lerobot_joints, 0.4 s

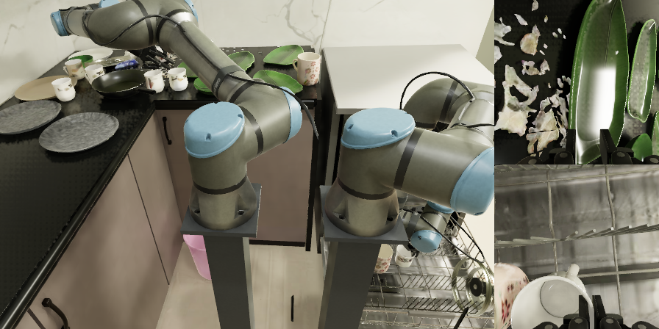R joints -120 -189 -97 23 94 -25, 334 -471 317, 17 -1 -98, -8 -100 0, 7. L joints -44 -159 -27 -114 49 45, 755 489 893, 22 -74 -64, 12 -63 77, 24. Camera -561 9 1393, 79 11 -60, 11 -99 -5
{"right_j1.pos": -120.1, "right_j2.pos": -189.1, "right_j3.pos": -96.5, "right_j4.pos": 23.1, "right_j5.pos": 94.4, "right_j6.pos": -25.2, "right_grip.pos": 8, "left_j1.pos": -44.3, "left_j2.pos": -159.4, "left_j3.pos": -27.4, "left_j4.pos": -114.3, "left_j5.pos": 49.4, "left_j6.pos": 45.2, "left_grip.pos": 27}

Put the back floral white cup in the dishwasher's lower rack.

{"right_j1.pos": -120.1, "right_j2.pos": -192.6, "right_j3.pos": -92.2, "right_j4.pos": 22.3, "right_j5.pos": 94.4, "right_j6.pos": -25.2, "right_grip.pos": 0, "left_j1.pos": -44.3, "left_j2.pos": -159.4, "left_j3.pos": -27.4, "left_j4.pos": -114.3, "left_j5.pos": 49.4, "left_j6.pos": 45.2, "left_grip.pos": 27}
